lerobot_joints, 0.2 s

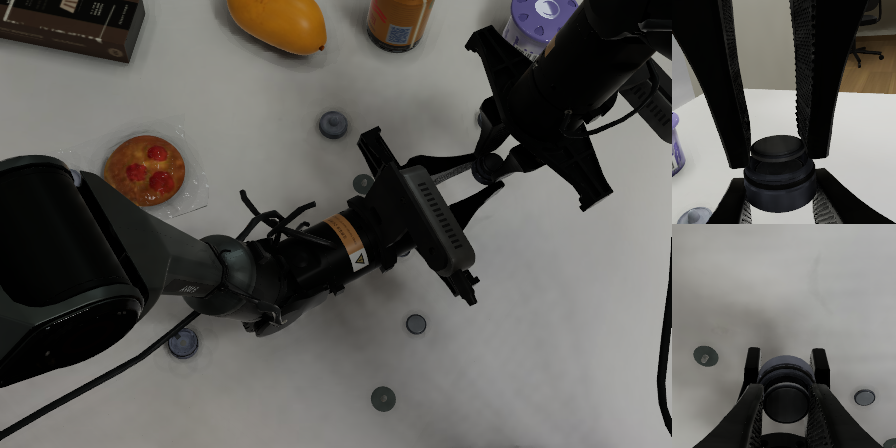R joints 11 100 -65 8 57 67, 312 -211 132, -1 14 -99, -86 -51 -6, 18. L joints -59 143 -73 2 -63 5, 309 -203 98, 51 -86 -5, -86 -51 -6, 26. Camera 3 -6 708, 39 -10 -92, -1 -99 10
{"right_j1.pos": 10.9, "right_j2.pos": 99.7, "right_j3.pos": -64.6, "right_j4.pos": 8.2, "right_j5.pos": 56.8, "right_j6.pos": 67.4, "right_grip.pos": 18, "left_j1.pos": -58.9, "left_j2.pos": 143.4, "left_j3.pos": -73.3, "left_j4.pos": 2.0, "left_j5.pos": -62.8, "left_j6.pos": 4.5, "left_grip.pos": 26}

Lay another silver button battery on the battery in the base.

{"right_j1.pos": 10.3, "right_j2.pos": 99.6, "right_j3.pos": -64.4, "right_j4.pos": 8.8, "right_j5.pos": 56.6, "right_j6.pos": 67.0, "right_grip.pos": 33, "left_j1.pos": -58.9, "left_j2.pos": 143.4, "left_j3.pos": -73.3, "left_j4.pos": 2.0, "left_j5.pos": -62.8, "left_j6.pos": 4.5, "left_grip.pos": 6}
